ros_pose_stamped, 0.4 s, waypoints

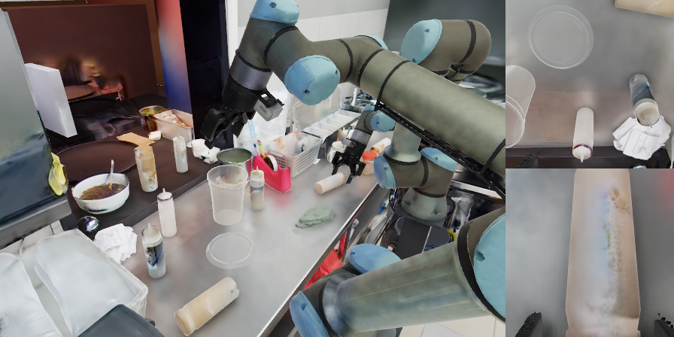R 332 -316 24, 14 47 -87, 96 -27 0, 76. L 373 370 431, 47 0 -88, -1 100 -1, 87. Camera -100 873 732, 53 -70 -48, -80 -61 0
right_pose: {position: {x: 0.3320, y: -0.3158, z: 0.0236}, orientation: {x: -0.770, y: -0.585, z: -0.204, w: 0.152}}
right_gripper: {position: 0.0762}
left_pose: {position: {x: 0.3729, y: 0.3699, z: 0.4309}, orientation: {x: -0.006, y: 0.971, z: -0.003, w: 0.240}}
left_gripper: {position: 0.0873}

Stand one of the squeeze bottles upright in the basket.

right_pose: {position: {x: 0.3317, y: -0.3122, z: 0.0185}, orientation: {x: -0.771, y: -0.585, z: -0.204, w: 0.149}}
right_gripper: {position: 0.0725}
